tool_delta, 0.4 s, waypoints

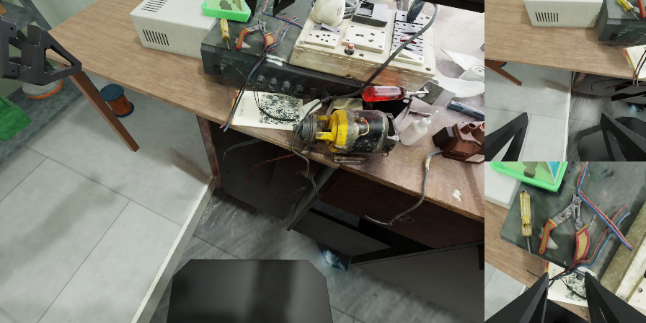R 41 215 458, -6 90 43, 100 4 7, 39. L -292 209 297, 21 74 64, 95 0 -31, 79. Base. Camera 410, 0 87 49, 100 0 0

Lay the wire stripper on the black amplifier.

R487486477501509492501 L500500500498500500501 B500500501
